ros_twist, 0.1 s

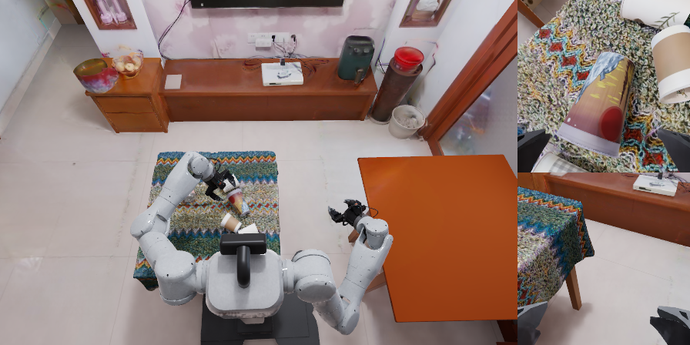R 354 -397 183, 75 34 -57, 40 -92 -1, 79. L 447 108 146, -11 -43 -89, -73 65 -22, 79. Camera -163 -47 1362, 51 0 -86, -1 -100 -1

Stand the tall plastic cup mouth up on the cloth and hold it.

right_twist: {linear: {x: 0.000, y: 0.000, z: 0.000}, angular: {x: 0.00, y: 0.00, z: 0.00}}
right_gripper: {position: 0.079}
left_twist: {linear: {x: 0.004, y: -0.064, z: -0.058}, angular: {x: 0.20, y: -0.06, z: -0.67}}
left_gripper: {position: 0.079}
